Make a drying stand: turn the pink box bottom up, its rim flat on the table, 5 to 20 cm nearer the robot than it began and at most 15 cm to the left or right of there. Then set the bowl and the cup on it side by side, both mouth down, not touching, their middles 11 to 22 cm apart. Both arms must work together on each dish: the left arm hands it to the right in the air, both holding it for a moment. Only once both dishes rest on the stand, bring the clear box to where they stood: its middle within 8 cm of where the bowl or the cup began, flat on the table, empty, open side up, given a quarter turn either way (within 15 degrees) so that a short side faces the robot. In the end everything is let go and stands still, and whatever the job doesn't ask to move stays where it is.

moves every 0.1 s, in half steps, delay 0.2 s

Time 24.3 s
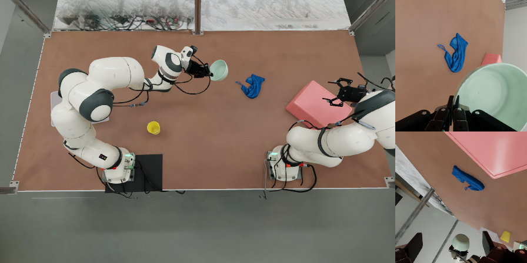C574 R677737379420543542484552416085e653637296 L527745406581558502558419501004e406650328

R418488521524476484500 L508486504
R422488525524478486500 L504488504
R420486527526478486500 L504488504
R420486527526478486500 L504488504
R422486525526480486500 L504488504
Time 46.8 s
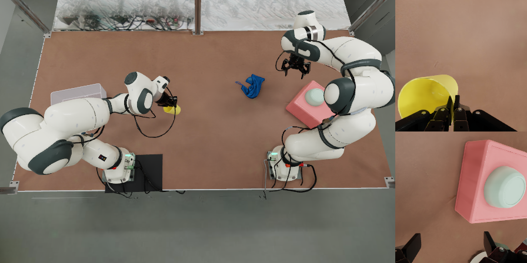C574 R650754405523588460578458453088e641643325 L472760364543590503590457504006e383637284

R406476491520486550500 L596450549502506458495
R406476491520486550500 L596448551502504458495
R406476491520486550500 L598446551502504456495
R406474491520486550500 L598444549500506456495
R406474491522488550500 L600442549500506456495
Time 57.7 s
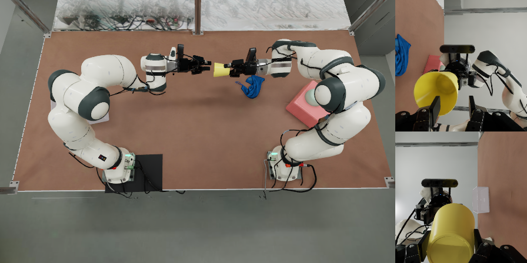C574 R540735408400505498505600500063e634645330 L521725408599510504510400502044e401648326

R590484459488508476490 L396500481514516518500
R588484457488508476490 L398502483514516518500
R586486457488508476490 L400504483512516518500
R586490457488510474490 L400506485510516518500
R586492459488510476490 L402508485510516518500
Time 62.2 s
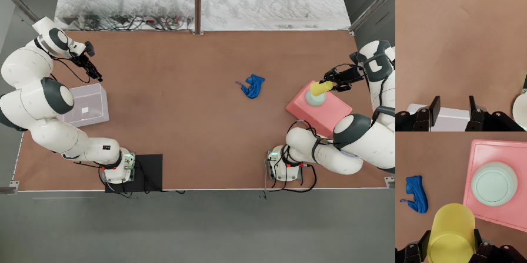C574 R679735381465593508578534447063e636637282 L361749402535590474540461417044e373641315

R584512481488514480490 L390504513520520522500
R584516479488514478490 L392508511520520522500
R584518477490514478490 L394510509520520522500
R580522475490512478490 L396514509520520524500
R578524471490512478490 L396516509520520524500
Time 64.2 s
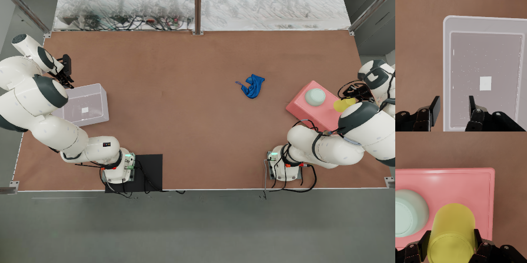C574 R718750364496600498574501432063e640637289 L311764400505600492523491403044e367642316

R514512486 L460506528504504506500
R512510488 L464504528504504506500
R510508490 L468500530504504506500
R508504492 L472498530506504506500
R506504494 L476498530506504506500
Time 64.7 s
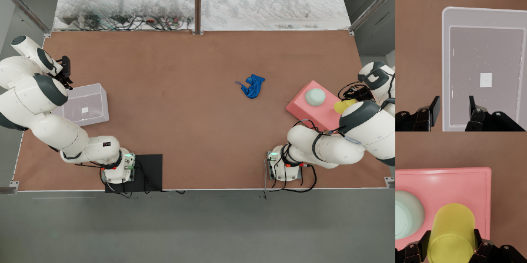C574 R719752362497600498573501431063e641637289 L308766399504600491523490403044e367642318

R506504494 L476496530506504506500
R506504494 L476496530506504506500
R504502494 L480498524504504504500
R502500496 L486500516
L492502510
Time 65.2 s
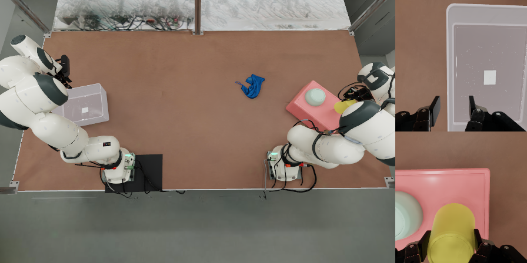C574 R720752362498600498573500432063e641637289 L307765402502600493522493403044e367643319

L498502504
R498496498
R498496498 L504498500
R498496498 L504498498
R498496498 L504498498
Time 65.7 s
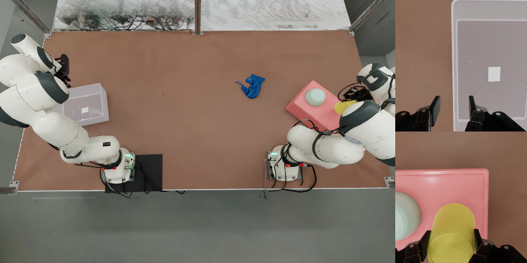C574 R720753362498600498573500432063e641637289 L305766403501600493521493402044e366643321

R498496498 L502498498
R498496498 L502498498
R498496498 L502498498
L502498498
L504498498
L504498498
L504498498
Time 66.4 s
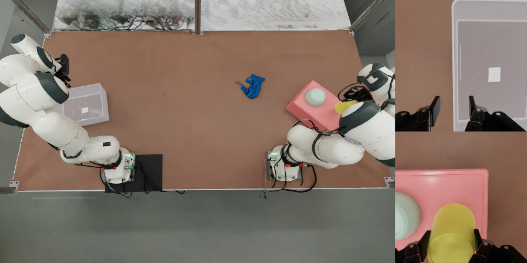C574 R720752361499600498573500432063e640637289 L305766403502600493521493402044e366643321

L504498498
L504498498
L504498498
L504498498
R500516500 L504508498
R498532500 L506520500
R500550500498500500490 L508538502
R502564502 L508556504
R504570504 L506568504
R508570506 L502576506
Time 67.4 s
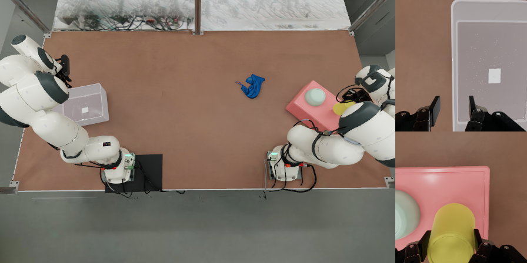C574 R719755361499600498573500432063e641637289 L306767403502600494521494403044e366644321

R510566506 L498574506
R510560508 L496570506
R510548508 L496562504
R508536510 L496554504
R508524510 L496548502
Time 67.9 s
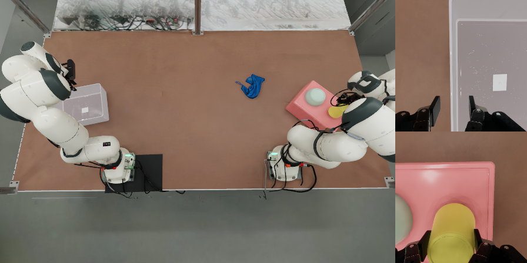C574 R719765360499600498573499432063e643636292 L307778403502600494521494402044e366646326

R508518510 L496544502
R508514510498500502521 L496538502
R508514510498500502521 L496534502
R506488510498500502521 L496526502
R506458510498500502514 L496522504
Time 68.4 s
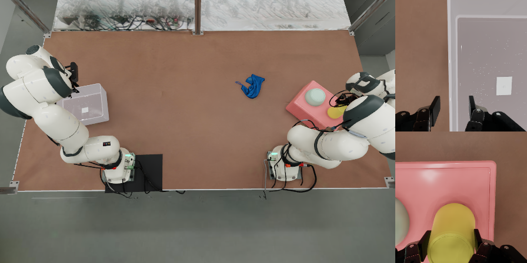C574 R719767360499600497573499432066e645636294 L307784403502600494521494403044e365648329

R504426510 L496518504
R498406504 L496516504
R494398500 L496516504
R488410496 L496516504
R486420492 L496516502
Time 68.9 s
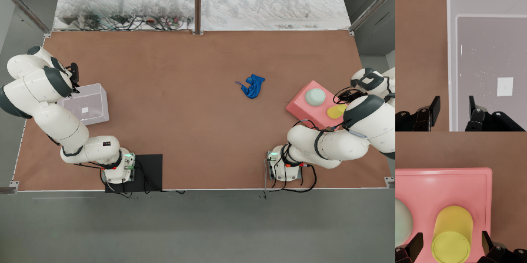C574 R721762362498600496573499432084e645636294 L307785403502600494521494403044e365648330

R484432492 L496512502
R484442492 L496506502
R484448492 L498500504
R486454492 L498496504
R486458492 L498494504
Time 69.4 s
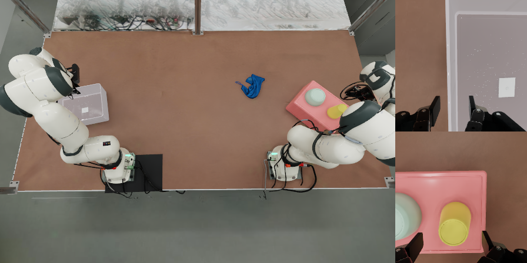C574 R722749362498600497573500432084e641637289 L307787403502600494521493402044e364649331

R486460492 L498496502
R486460492
R486460492
R484464492
R484470492
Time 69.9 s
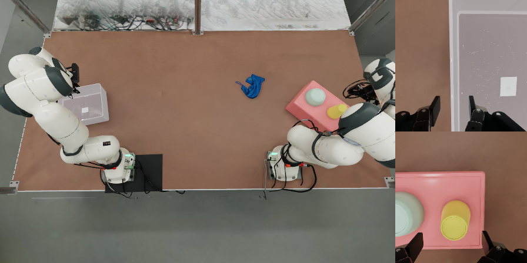C574 R722745362498600497573500432084e640637288 L306787404501600494521494402044e364649331

R484476492
R484480490
R484480490
R488482494
R492486496
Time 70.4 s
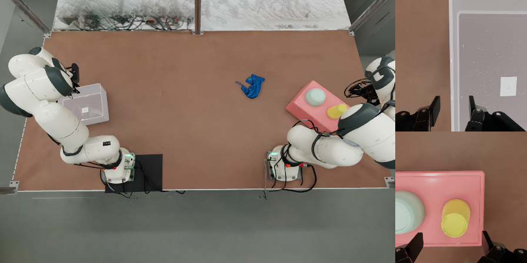C574 R721743362498600497574500432084e639637287 L306787404501600494521494402044e364649331

R494494498
hold
R498504500
R500506502
R500506500
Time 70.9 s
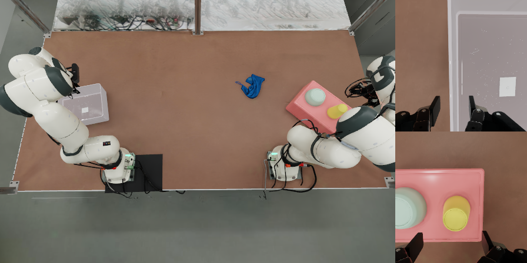C574 R720740361498600497574499432084e638637285 L307787403502600494521493402044e364649331

R500506500
R500506500
R500506500
R502504500
R504502502
R504502502
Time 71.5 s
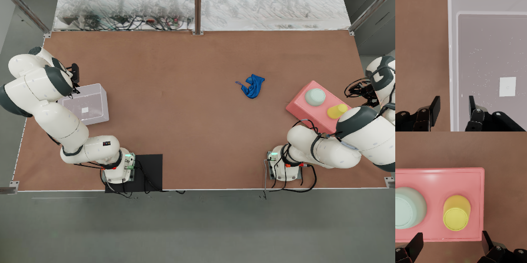C574 R719741361498600496573499432084e638637285 L307787403502600494521493402044e364649331

R504502502
R504502502
R504502502
R504502502
R504502502
R504502502
R504502502
R504502502
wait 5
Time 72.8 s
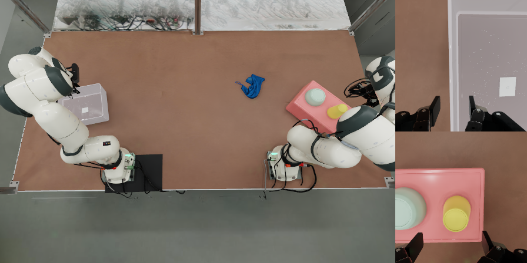C574 R720741361498600496573499432084e638637285 L306787403502600494521493402044e364649331

L500500500500498500460
L500500500500498500460
L500500500500498500460
L500500500500498500471
L500500500500500500486
L500500500500500500494
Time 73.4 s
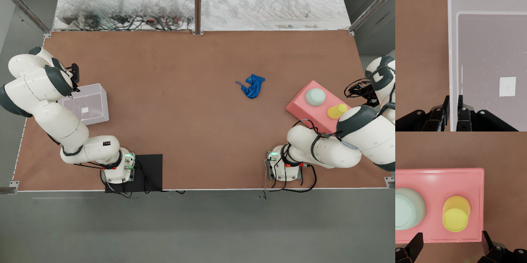C574 R720741361498600496573499432084e638637285 L306787403502600494521493402011e364649331

L500500500500500500494
L500500500500500500494
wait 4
L500478500
L500458502
L514432502500490500494
L528408504500482502494
L556418500500466502494
L576436497500456504494
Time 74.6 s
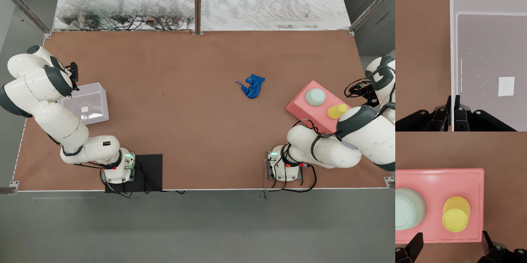C574 R720741361498600496573499432084e638637285 L306784404503600493523493403007e364648331

L588460489498450504494
L594478481498448504494
L598484473498446504494
L598484469498446506494
L598480469500446506494
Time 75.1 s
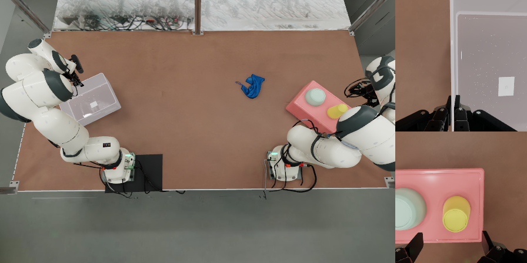C574 R720741361498600496573499432084e638637285 L319777407506600494551492414007e368645325

L600478469502448506494
L600478469504448506494
L600480469506450506494
L600480467506450508494
L600480465506452508494
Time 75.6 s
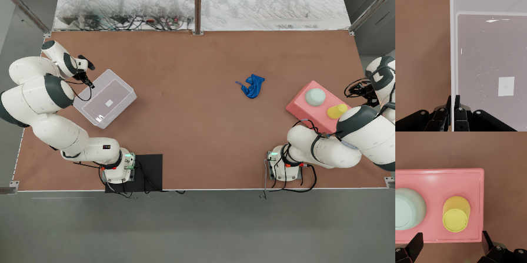C574 R720741361498600496573499432084e638637285 L335777404508599493575489435007e371642319

L600480465506454506494
L600480465506456506494
L598480465508456506494
L596480467508458506494
L596480467508458506494
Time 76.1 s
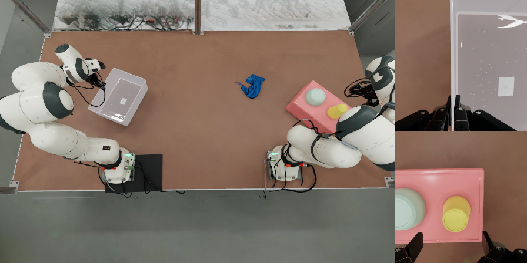C574 R720741361498600496573499432084e638637285 L355777399509599494593490465007e374639311

L596480467508460506494
L596480467508460506494
L596480469508460506494
L594480469508462506494
L594480471510462504494
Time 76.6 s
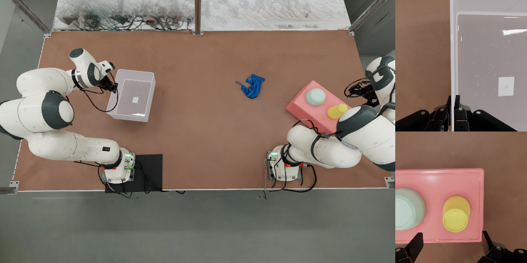C574 R720741361498600496573499432084e638637285 L373777395508600495599491492007e377638304

L584498475510466504494
L572516479510470502494
L548532484510480502494
L528542490510488500494
L514542498508494500494
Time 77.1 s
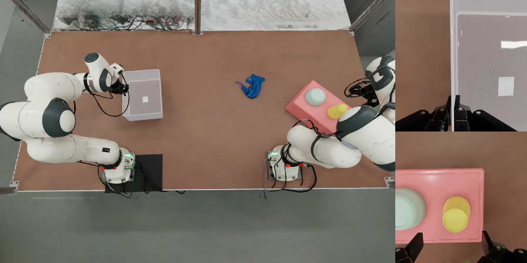C574 R720741361498600496573499432084e638637285 L388779390507600497599494512007e379637301

L510540504506496500494
L510532506506496500494
L512524508506498500494
L512516508506500500494
L512512506
